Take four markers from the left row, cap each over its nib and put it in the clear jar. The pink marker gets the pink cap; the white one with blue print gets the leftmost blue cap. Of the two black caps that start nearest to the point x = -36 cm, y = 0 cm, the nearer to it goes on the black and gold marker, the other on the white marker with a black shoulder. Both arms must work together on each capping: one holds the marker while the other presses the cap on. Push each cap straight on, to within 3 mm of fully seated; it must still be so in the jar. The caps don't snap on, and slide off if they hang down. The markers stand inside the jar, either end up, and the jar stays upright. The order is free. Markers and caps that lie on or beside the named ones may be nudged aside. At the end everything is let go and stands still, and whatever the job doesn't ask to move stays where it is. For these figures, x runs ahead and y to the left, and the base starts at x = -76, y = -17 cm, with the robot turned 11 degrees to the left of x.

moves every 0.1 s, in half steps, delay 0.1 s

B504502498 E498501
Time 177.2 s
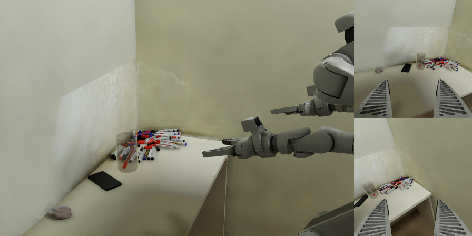C521 R617665694427535558568529568118e718616569 L535661592424532557560498580119e666613490 E500533

B509503499
B514505500
B518506500
B520508500
B521508501
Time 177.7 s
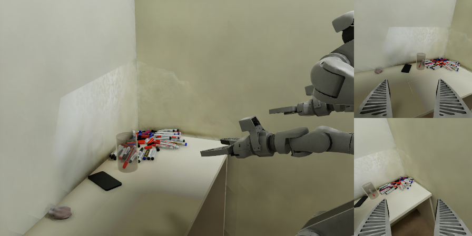C521 R615665695427535559568529568118e716616570 L533661593425532557560498580119e664613491 E500533

B521509501
B521509501
B521509500
B521509500
B521509500
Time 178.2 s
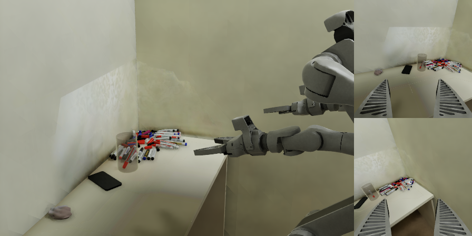C521 R610665697427535559568529568118e710616572 L527661595424532557560498580119e658613493 E500533

B521509500
B521508501
B521508501
B521508500
B521509501
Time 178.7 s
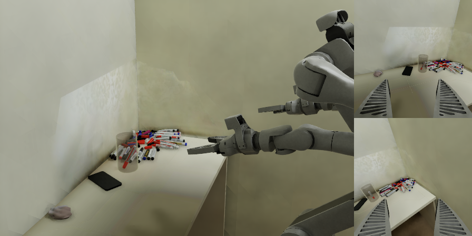C521 R604665699427535559568529568118e704616574 L521661597424532557560498580119e653613495 E500533

B521509501
B521509501
B521509500
B521509500
B521509501
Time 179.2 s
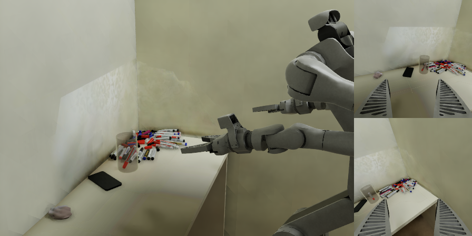C521 R598665701427535559568529568118e699616576 L516661598424532557560498580119e647613497 E500533

B521509501
B521509501
B521509501
B521509501
B521508501
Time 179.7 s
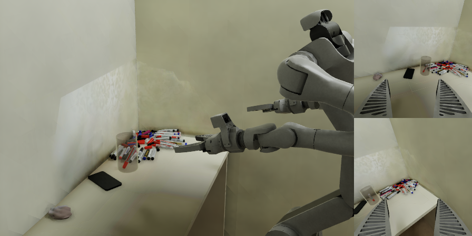C521 R592665703427535558568529568118e693616578 L510661600424532557560498580119e641613499 E500533

B521508500
B521508500
B521509501
B521509501
B521509501
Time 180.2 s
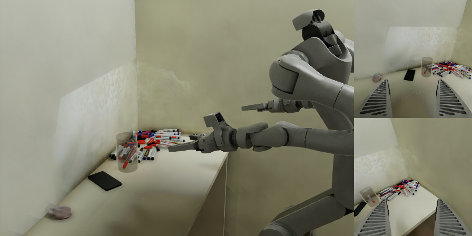C521 R586665705427535558567529568118e687616580 L504661602424532557560498580119e635613501 E500533

B521509501
B522509501
B522509501
B522509500
B521509500
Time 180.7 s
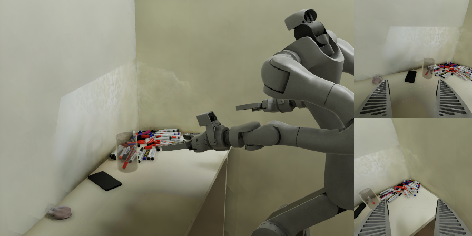C521 R580665706426535558567529568118e681616582 L498661604424532557559498580119e630613503 E500533

B521509501
B521509501
B521508501
B521508501
B521508501
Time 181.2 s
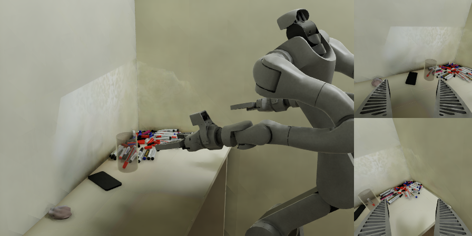C521 R574665708426535558567529568118e675616584 L492661606424532557559498580119e624613505 E500533

B521509501
B521509500
B521509500
B521509501
B521509501
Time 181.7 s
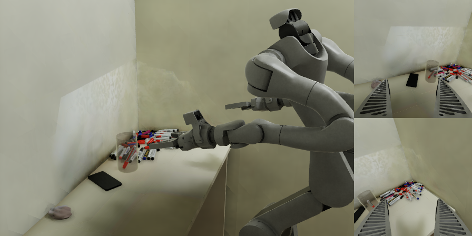C521 R568665710426535558567529568118e669616586 L486661607424532557559498581119e618613506 E500533

B521509501
B521509501
B521509501
B521509501
B521509500
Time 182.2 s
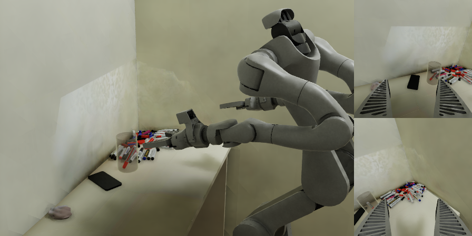C521 R561665712426535558567529568118e663616588 L480661609424532557559498581119e612613508 E500533

B521508501
B521508501
B521508501
B521509501
B521509500
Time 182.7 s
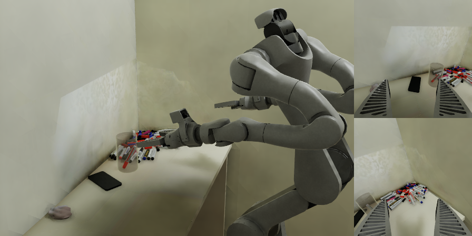C521 R556665714426535558567529568118e658616590 L474661611424532557559498581119e607613510 E500533

B521509500
B521509501
B521509501
B521509501
B521509501
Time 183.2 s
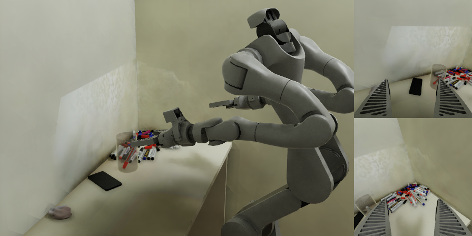C521 R549665716426535558567529568118e652616592 L468661613424532556559498581119e601613512 E500533

B521509501
B522509501
B522508500
B522508500
B521508501
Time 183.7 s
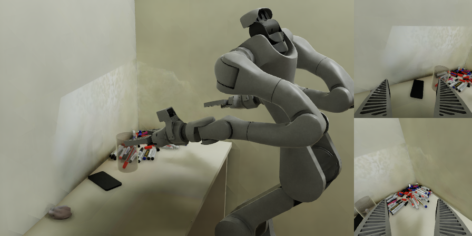C521 R543665718426535558567529569118e646616594 L462661614424532556559498581119e595613514 E500533

B521509501
B521509501
B521509501
B521509501
B521509501
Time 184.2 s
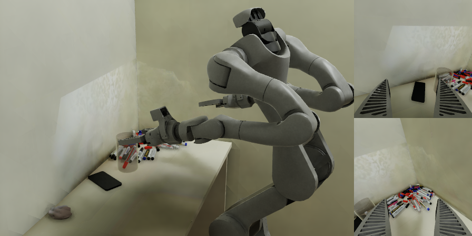C521 R537665720426535558567529569118e640616596 L457661616424532556559498581119e589613516 E500533

B521509500
B521509500
B521509501
B521509501
B521509501
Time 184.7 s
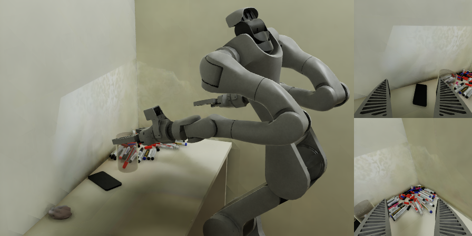C521 R531665721426535557567529569118e634616598 L451661618424532556559498581119e583613518 E500533

B521508501
B521508501
B521508500
B521509500
B517507501
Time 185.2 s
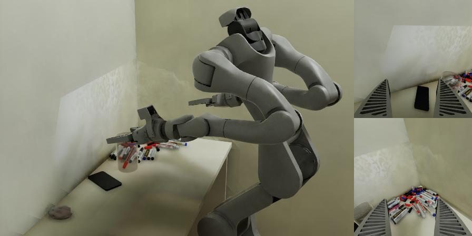C521 R525665723426535557567529569118e628616600 L445661620423532556559498581119e578613520 E500533

B512506501
B508504500
B504503500
hold
hold
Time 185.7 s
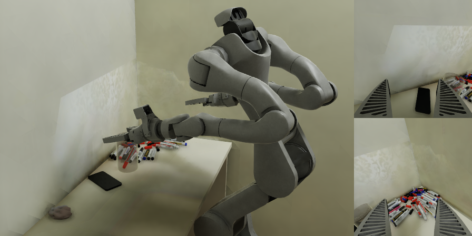C521 R522665724426535557567529569118e625617601 L442661621423532556558498581119e574613521 E500533

hold
R486514501494496499460 L509502506499506496460
R473526500489494498460 L517502510501514492460
R453534498483490498460e505590564 L536504521502528483460
R447540500480488497460e499608586 L549506528500536477460
R439544499479484496460 L552502533502540476460
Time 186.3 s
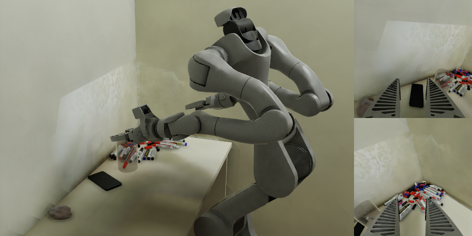C521 R517671724424541550564535568055e623628608 L446662622435538566568492573055e571612518 E500533

R436548501478484497481 L552500536502540476482e428530461
R432546503476486498500 L552498536502540476500e408536457
R435546507478488497500e427592610 L554500535502542476500
R438544507479490496500e429574609 L552506536500544477500
R444548509480490493500 L550508540500544477500
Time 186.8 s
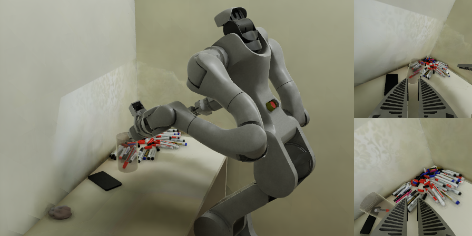C521 R503684722421553531557547567024e609653631 L461663630471547583585473545025e552618509 E500533

R448540511481492492500 L547514550496544481500
R451532515484496492500e465530594 L546520558491544484500
R462536523489500488500 L541530572487540492500e315504507
R463538520489500488500 L532536579483536500500e312492526
R461536522489504486500e455512566 L518544574480528510500
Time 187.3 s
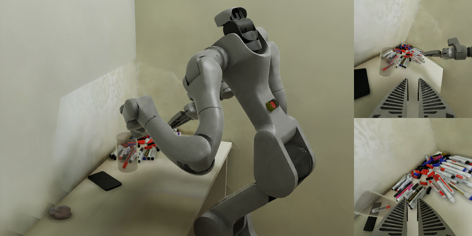C521 R492695724424563518559553561024e597662652 L475669646510554584590460515025e514625508 E500533

R463538528490508480500e440508560 L502540569482522516500
R462534536490512477500 L495534566483516518500e370490563
R460530537490514477500 L488530564484512519500e378480567
R478524537496514481500 L477526552487508520500
R505538544499516476500e653394750 L473518548490504520500
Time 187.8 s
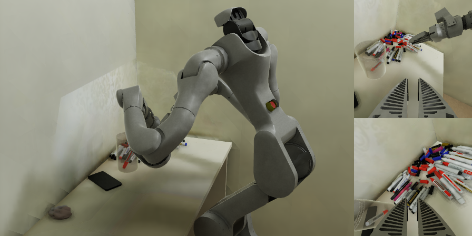C521 R480700726433573515568551553024e593661672 L481681662518567572595470505025e481625522 E500533

R520546550501518472500e604372735 L479516546490502517500e431494562
R526542561504520472500e553364710 L485514546492504516500e431488565
R524526575506520475500e510370673 L470518547490502520500
R509500586510518483500e477390630 L476520551490502520500
R487482570510514490500 L482516559490502520500e448510594
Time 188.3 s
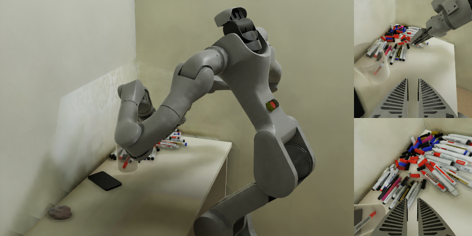C521 R482711727450585518581539544024e609640713 L479689672510577563599484504025e466627539 E500533

R476478558507512492500 L486518558490502520500e448498597
R474478552505510494500 L471518564491502524500
R473476553506510495500 L477524570488504524500
R475482544504510495500 L485530574486504525500e467494632
R471482542504512495500 L486530578486504525500e470478633
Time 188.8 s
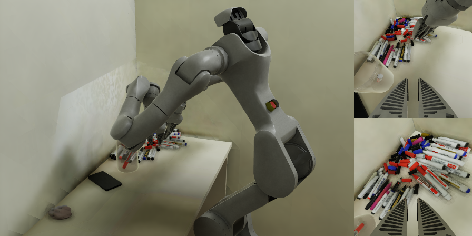C521 R481714734461589522588529538024e598625728 L478700685498585553600502501025e457630565 E500533

R474486535502510493500e438450534 L477532582486504525500
R468480537504510495500 L481540584485506526500
R465508536500510493500 L485556564486510518500e488442617
R473548528495510486500 L467552552488510511500
R486554515495508486500e438500501 L480544527491508504500
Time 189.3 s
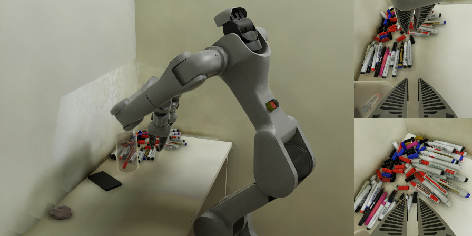C521 R477718740471593524593522530024e585617734 L477715700486590541598519493025e453622595 E500533

R492538506496504491500e454490502 L494530515492506503500
R482504513 L495514506e494474522
R489496508 L495504504e491476512
L489492506
L493498500
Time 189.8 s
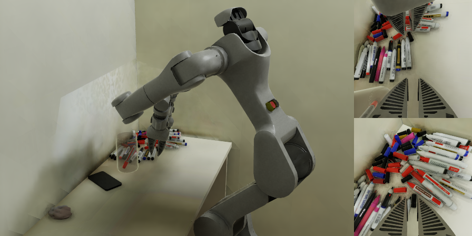C521 R476724742477595523595517526024e577617734 L476720703486592537597520488025e453618603 E500533

hold
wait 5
R503510500500498500492
R504520502500494500492
R504524502
R504524505e491490504
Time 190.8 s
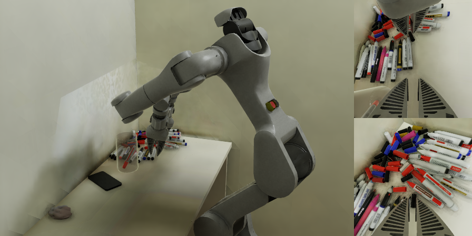C521 R476726742476595522594517528016e577617734 L475720703485592537597520489025e453618603 E500533

R502520503e488484507
R487502510
R490502507
R497506502
R501506502
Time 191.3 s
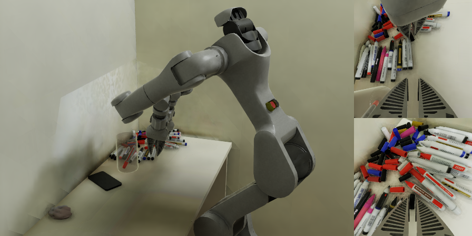C521 R476730742476595522594517529016e575616734 L475720703485592537597520489025e453618603 E500533

R501506502e489482506
R501506502e489476508
R487490510
R493492508
R501498504
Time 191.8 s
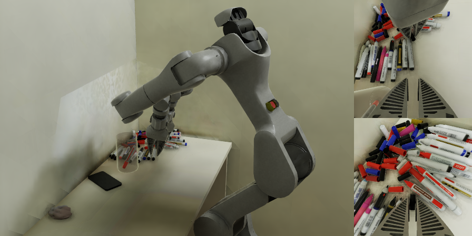C521 R477731742476595522594517529016e574613735 L475720703485592537597520489025e453618603 E500533

R505500506
R508500504e496478508
R510500503e496476508
R493486508
R495492504
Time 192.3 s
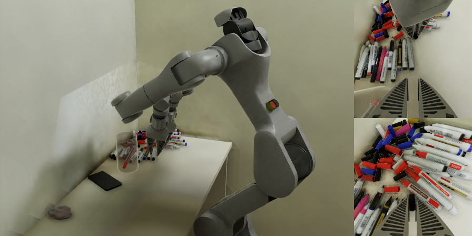C521 R479732743477595522594517529016e574610736 L475720703485592537597520489025e453618603 E500533

R501496502
R500498500500502500506
R497498500500502500506e489484506
R497498500500500500505e489484506
R488490504
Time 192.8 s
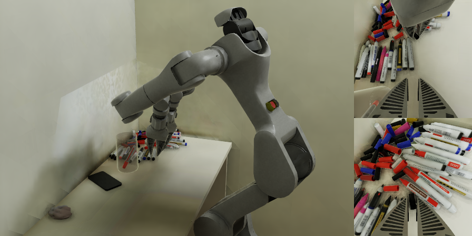C521 R479732742477595521594516529020e573609736 L475720703485592537597520489025e453618603 E500533

R494494505
hold
hold
R503500500501496502500
R506500498501492502500
R506504498
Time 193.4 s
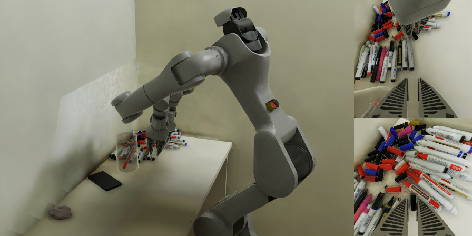C521 R479731743476595522594517530021e573608737 L475720703485592537597520489025e453618603 E500533

R502506499
R500508500
R502508499e488492501
R502506499e488492501
R492496503
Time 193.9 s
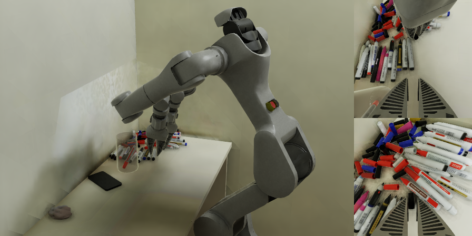C521 R480733742475595521593517532021e573607737 L475720703485592537597520489025e453618603 E500533

hold
hold
hold
R500500500500502500479
R500500500500502500478
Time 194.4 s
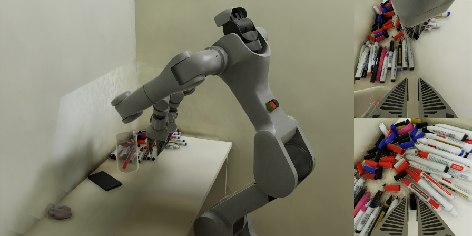C521 R479732742475594521593517532017e573606737 L475720703485592537597520489025e453618603 E500533

R500500500499500498486
R500502497499500498486
R500500500500500500486
R504482499 L496496505
R507466500 L494492512
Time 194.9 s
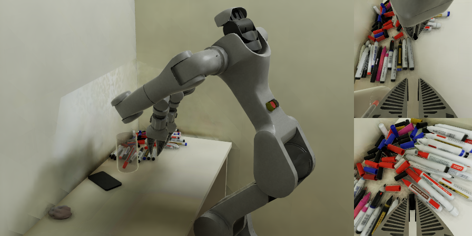C521 R479732742475595521593517532014e574606737 L475720703485592537597520489025e453617604 E500533

R505446504500500507490 L491484524e492460526
R505438506501498514490 L487478532e491446534
R502444509499498526490 L475466546
R496452508499498536490 L478468544
R498466507498500541490 L480482540
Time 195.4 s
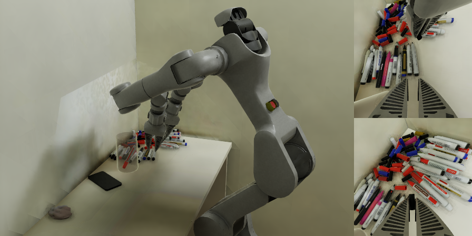C521 R479719742462591520589530534014e586602738 L472716709486592537597519489025e452609609 E500533

R496476505498500544490 L476490541e505454536
R501486504498500544490 L474496539e507450540
R504490505498498544490 L469488548
R505494504498498541490 L472496543
R506498505498500537490 L479508536501498502500
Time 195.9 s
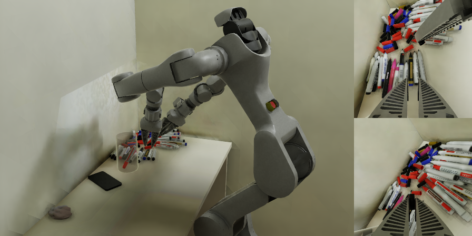C521 R475712742429568517569563535014e606604733 L467716718486592537597519489025e454601617 E500533

R504500505499498536490 L488524527
R504500502499498536490 L492534519e517498522
R504504499498498534490 L495536514e514500519
R503504498497498532490 L492528519
R503504498498498524490 L495522514
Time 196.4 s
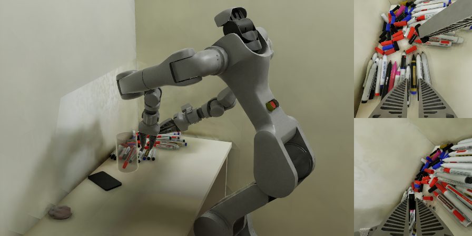C521 R474708743410541515544583535014e611609730 L464722722485592537598520490025e457601622 E500533

R505508496499498516490 L500518507
R503506498500500507490 L502510503
R503508498 L501504502
hold
hold
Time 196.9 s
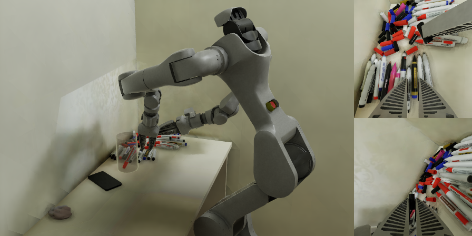C521 R474708743406532515535587535014e609614729 L463725724485592537598520490025e459602624 E500533

hold
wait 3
L502510499500500500488
L502518499500500500488
L502518499500500500494
L501512502
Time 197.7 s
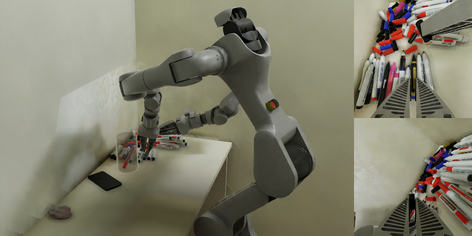C521 R474708743406532515535587535014e609614729 L463727724485592537597520490012e460603624 E500533

L501508502
L501508502
L498506501
L498504501
hold
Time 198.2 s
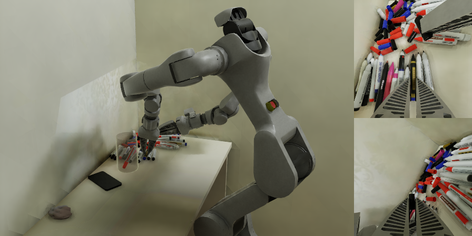C521 R474708743406532515535587535014e609614729 L463729724485592537597520490012e460604625 E500533

hold
L500502500500500500519
L500502500500500500519
L502500499499500498511
hold
